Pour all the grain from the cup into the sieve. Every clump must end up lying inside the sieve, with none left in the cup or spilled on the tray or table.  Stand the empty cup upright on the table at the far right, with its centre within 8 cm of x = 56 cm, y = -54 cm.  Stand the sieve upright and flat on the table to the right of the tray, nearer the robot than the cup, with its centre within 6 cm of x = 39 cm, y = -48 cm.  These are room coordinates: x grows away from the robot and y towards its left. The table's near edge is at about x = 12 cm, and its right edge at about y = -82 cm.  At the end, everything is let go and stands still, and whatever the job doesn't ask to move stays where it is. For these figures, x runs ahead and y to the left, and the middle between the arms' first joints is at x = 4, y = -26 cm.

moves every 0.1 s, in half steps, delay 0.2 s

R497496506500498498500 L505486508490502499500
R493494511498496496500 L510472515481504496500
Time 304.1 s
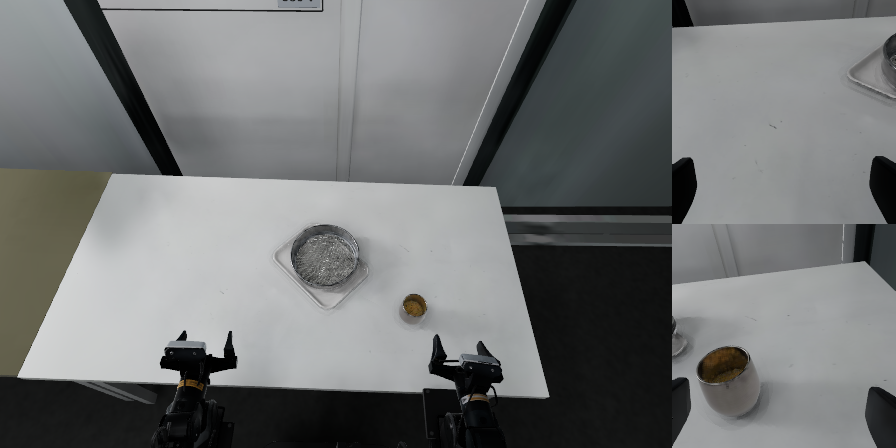C557 R577728316505532595598515489100 L424730323497540592600509499100

R488490517498492496500 L520454534473508495490
R487486524497490494500 L528446551467510494490
R488480521499492494500 L523458546473510495495
R487478524501492494500 L526470553473508495492
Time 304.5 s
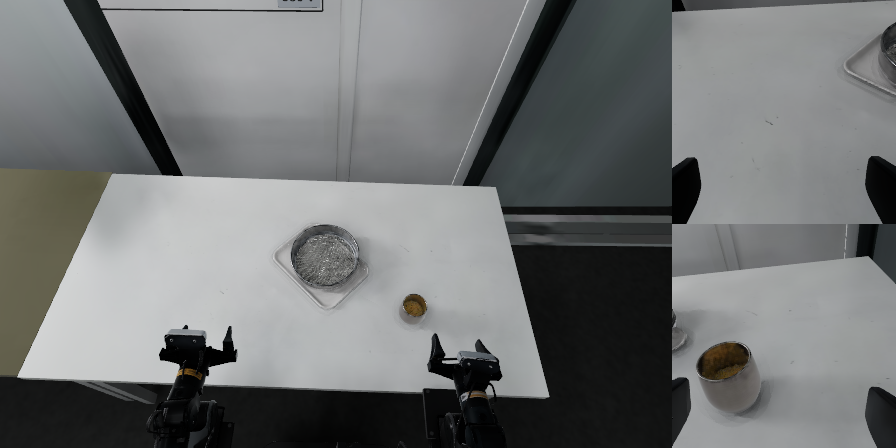C557 R576729318503536593599513491100 L426725327501553585600508495091

R485482526501490492500 L529480563472508497492
R483484528501490492500 L534478575469508495500
R486482522501492494500 L522484552482504498500
R487484524502492496500 L526494551484504500493
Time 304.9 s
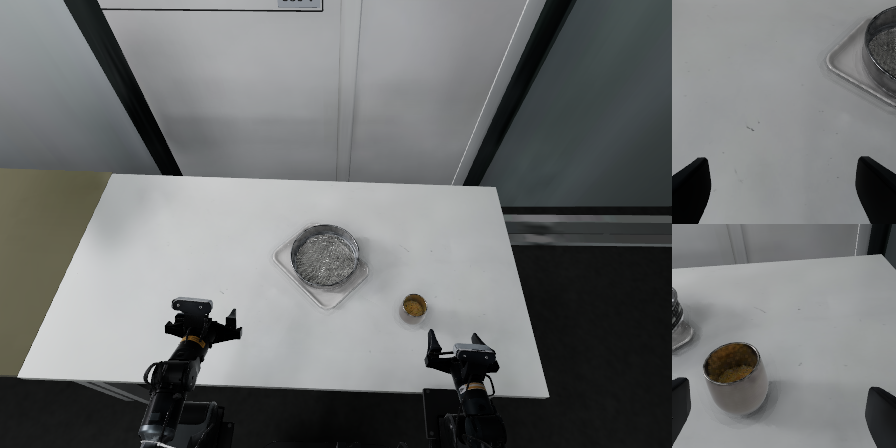C557 R574729321500538593599511496100 L430721338506566575599504489083

R483490526499492494500 L533502559482506498493
R481492530499490494500 L538502574478508500500
R485490524501492494500 L530498557484506500500
R485492524501492494500 L534506555486506500493
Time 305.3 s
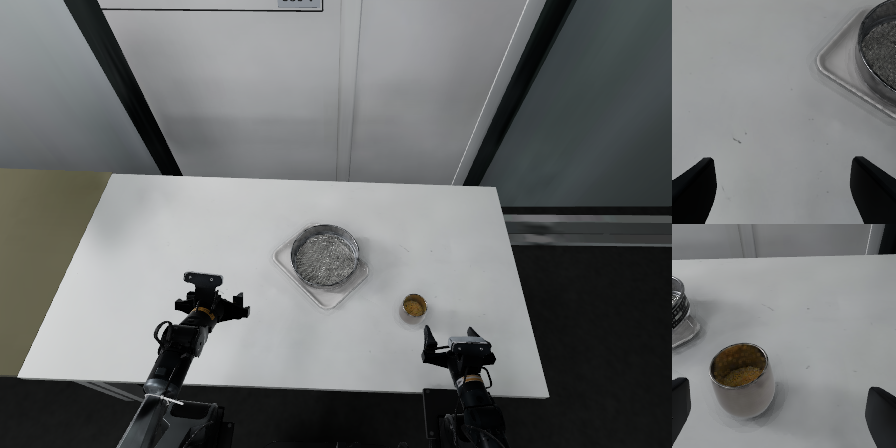C557 R572729324497540591600508500100 L435720348508573568599503485077

R481498526499490494500 L541514558484504500493
R479500528499490494500 L548516569482506500500
R483494524502492496500 L536510552488504501500
R483498524502492496500 L540514548490504501492
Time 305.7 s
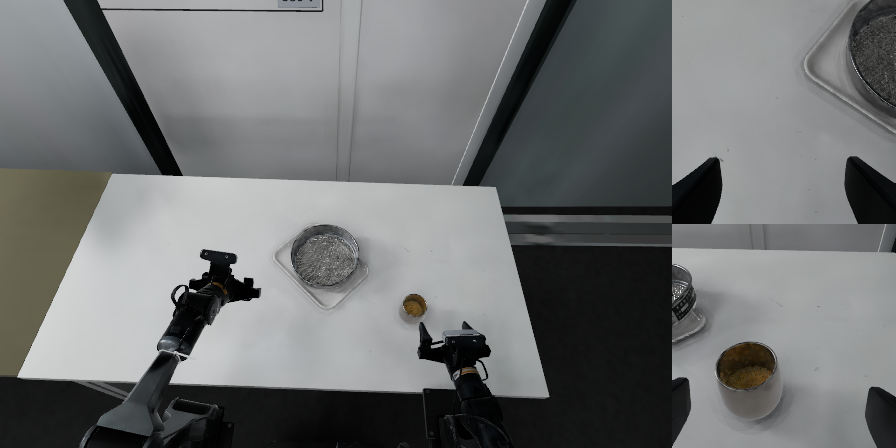C557 R570731327493543590600505505100 L441723358510580560598501482070

R481504524500492496500 L546520551488504501492
R479508526497490494500 L555524560486506502500
R484502522500492496500 L541518546490504501500
R484504522500492496500 L545518541492506501493
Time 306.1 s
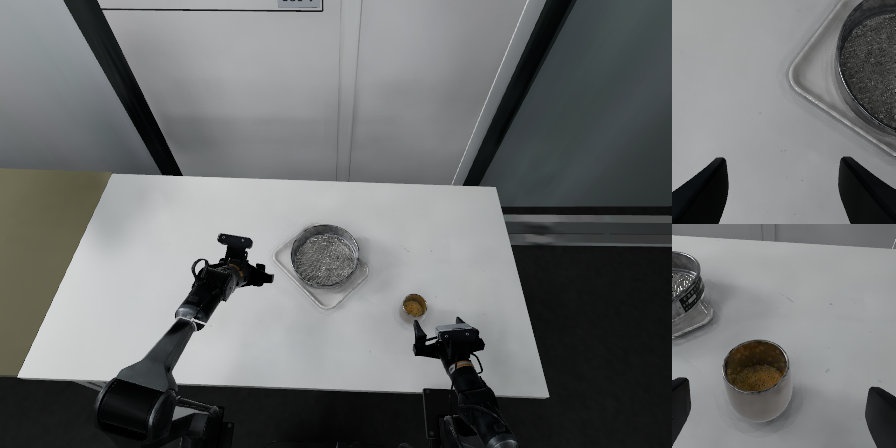C557 R567733330490546588600503509100 L448726367511584554598501479063

R480508520500490496500 L553520544492506503493
R476512521500490496500 L562524550492506503500
R480506518500492498500 L548518537494504503500
R484506516500492496500 L543514529496504500491
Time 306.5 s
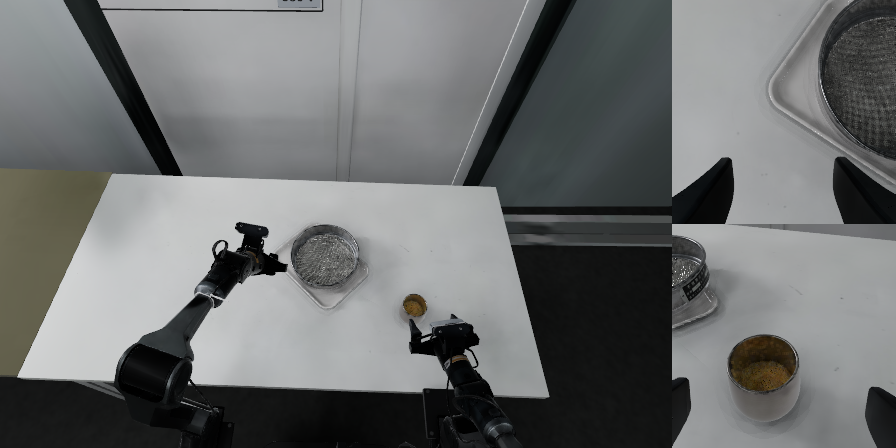C557 R565736332487549586599501514100 L456730375512586550597501476056

R488506515500494498500 L541510524496504500491
R487506513502494498500 L541510522
R487502513502494498500 L536508518
R489502511 L530506515
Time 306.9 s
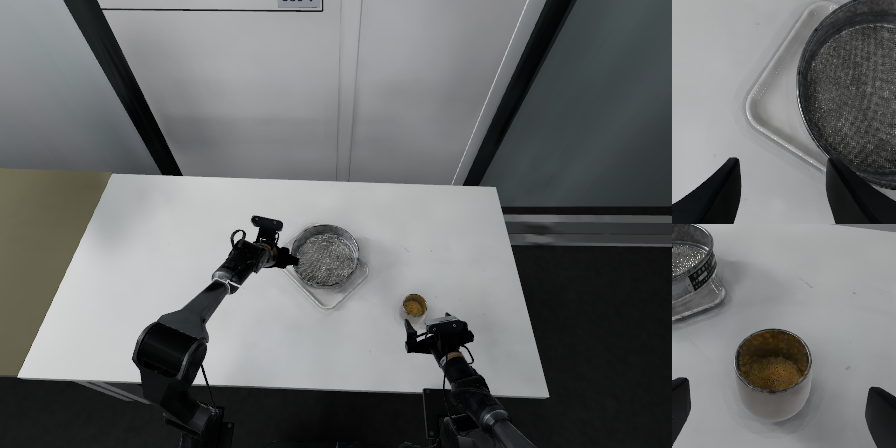C557 R563739333486551585599500516100 L462733379513587548596501473048

R491502509 L523504511498502500500
R491500509502496498500 L521502510
R493500509 L519502508
R493502507500496498500 L521502508500502502500
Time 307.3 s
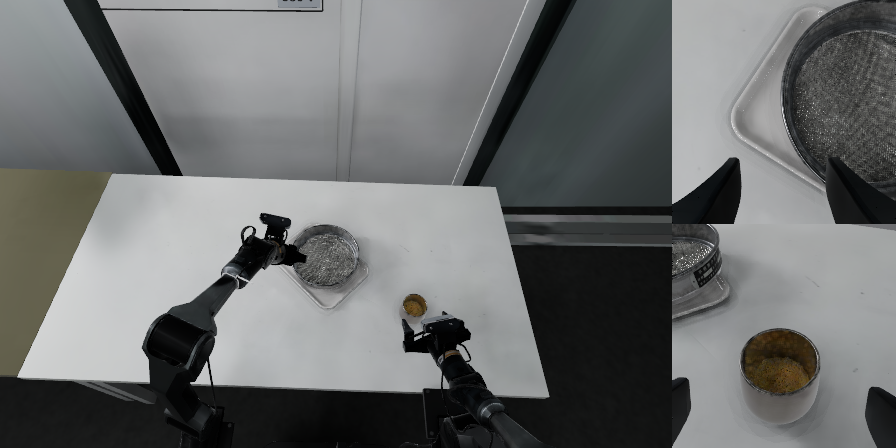C557 R562740334484551584598500518100 L466734382513587547596501473048

R493500509 L521504508
R493498509 L517502506498502500500
R495496509 L511500505
R495494509 L508498501
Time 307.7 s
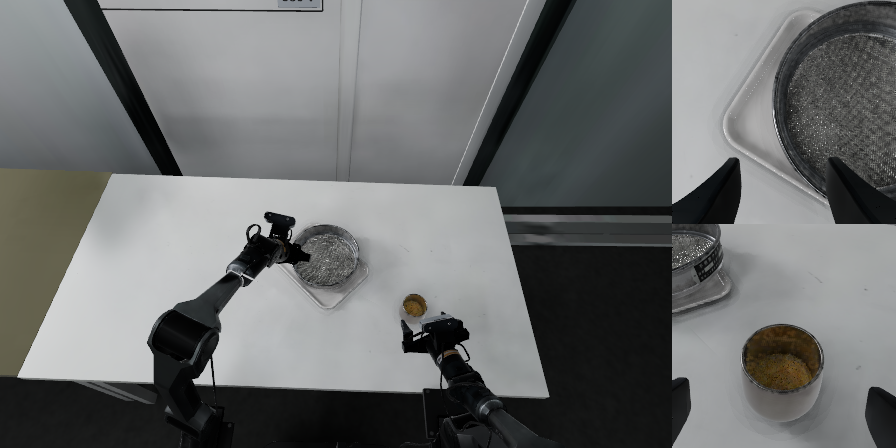C557 R561741334484553583598499519100 L468735383513587547596501472048

R497492508 L506498499
R497494506 L506500499
R495494507 L506500499
R497494506 L506500499
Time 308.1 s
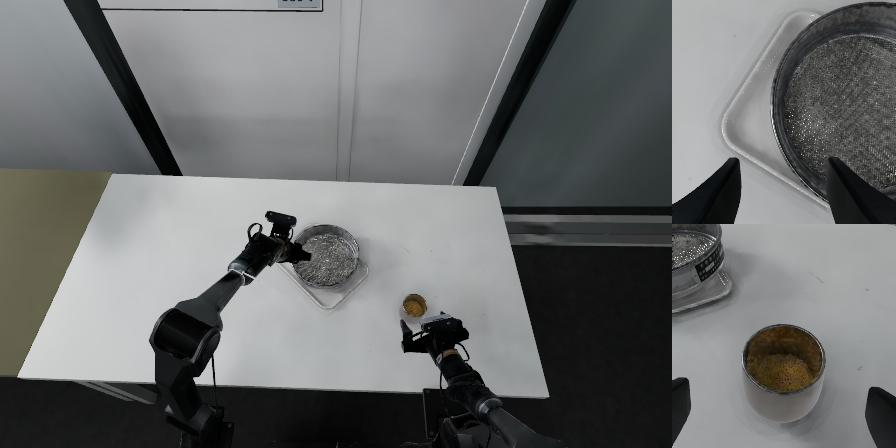C557 R561741334484552584598499519100 L468735383513588547596501472048

R499494506 L504500500
R500496504
R498500500
hold
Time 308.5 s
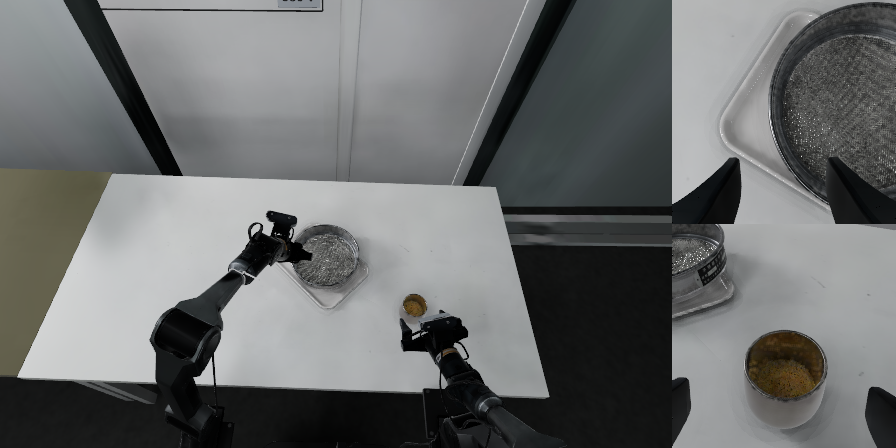C557 R561740335483552584598499520100 L469735383513588546596501472048

hold
hold
hold
R499512506 L499512512
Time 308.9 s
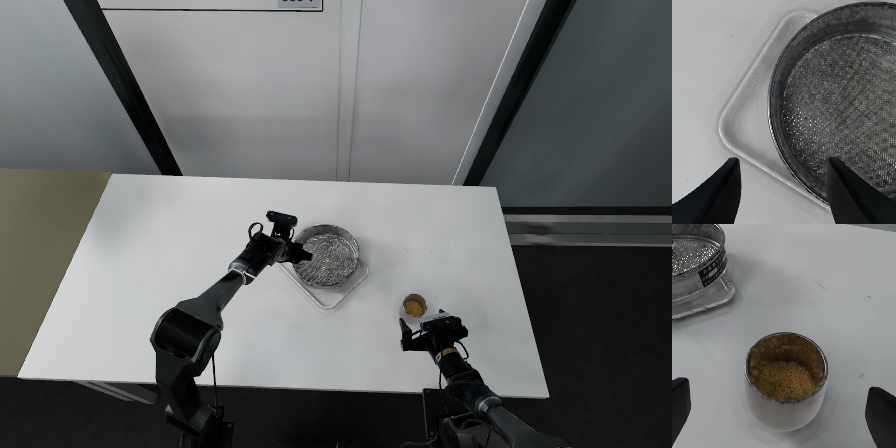C557 R561740335483551584598499520100 L469735383513588546596501472048

R498524514 L498526522
R495538525 L498546538
R493546529 L498558551
R496534521500500500500 L495540543
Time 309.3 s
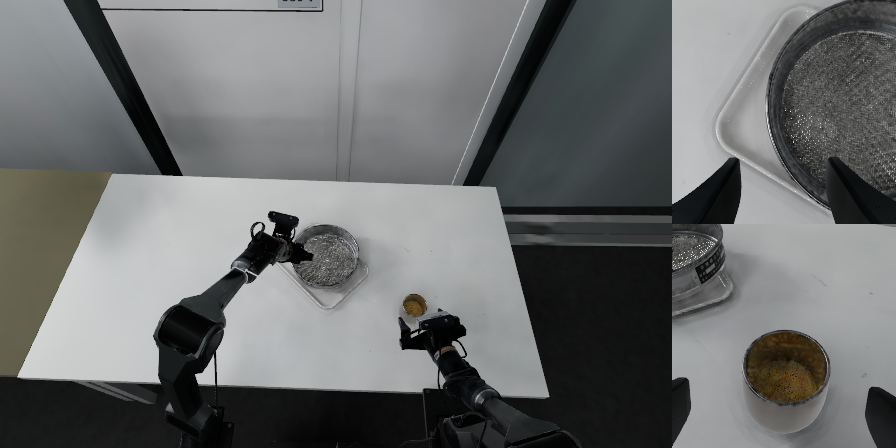C557 R560744338483553583598499520100 L470739385513589545596501470048

R496532521 L494540541
R496536523 L498540538506498499500
R495536527 L500542538506498497500
R496520523 L497528528
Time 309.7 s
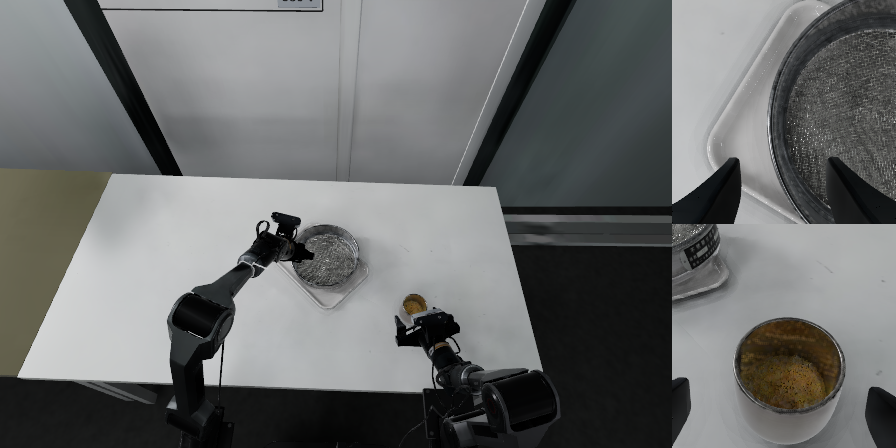C557 R559752341483554582598499520100 L470748390513589544595501470048

R496514519 L495522525
R498516516 L496518523
R498516514 L498520522
R497514512 L496518519
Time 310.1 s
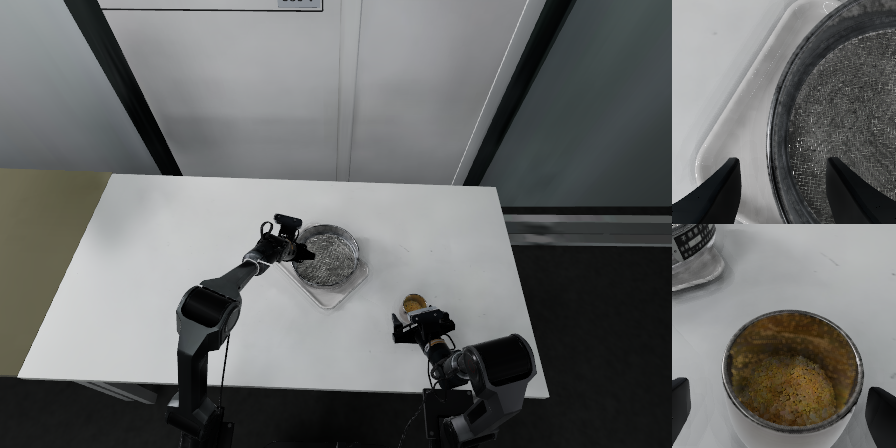C557 R558756344483554583598499521100 L471754393513589545596501471048

R499510510500500500500 L496514519
R499510510 L496512517
R499510510 L496510519
R499512510 L494510517
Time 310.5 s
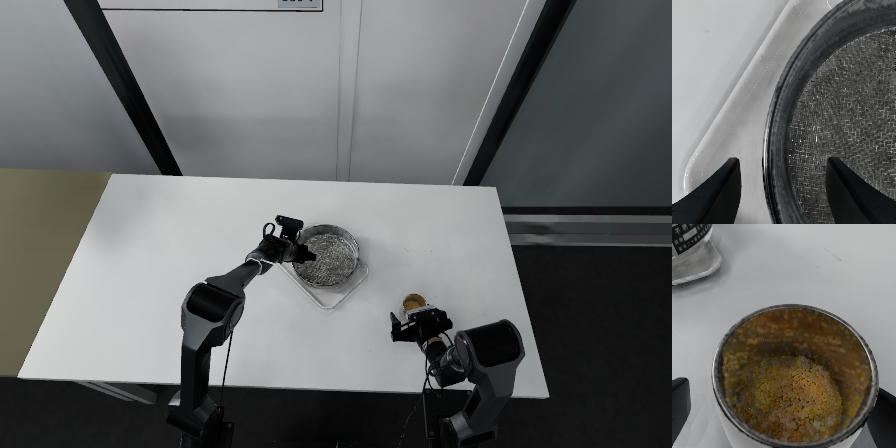C557 R558758346483554582598499521100 L471758395513589544596501470048

R499508508 L494506517
R501504506 L494502515
L493498513
L493494511
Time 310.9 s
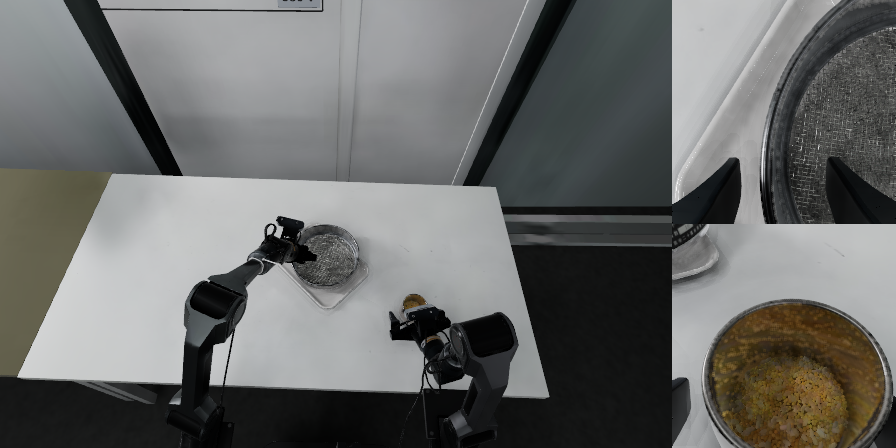C557 R558760347483554582598499521100 L471760396513589544596500470048

L493494509
L493494511
L493496509
L494496505
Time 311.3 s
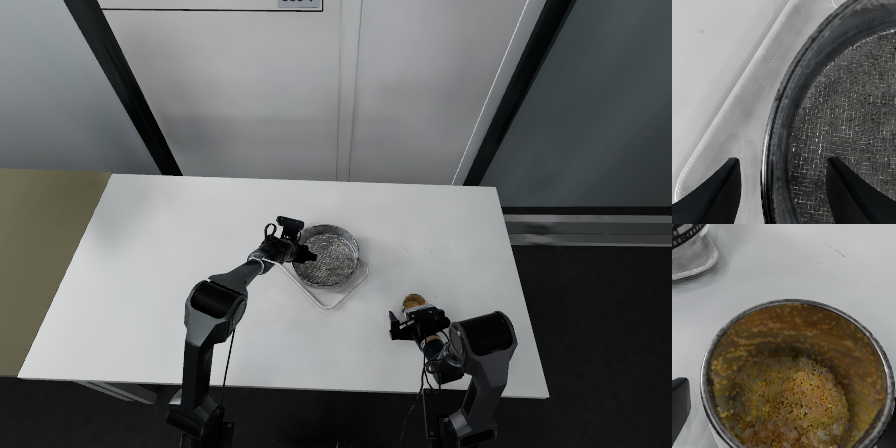C557 R558760347483554582598499521100 L471760396513588545596500471048

hold
hold
hold
hold
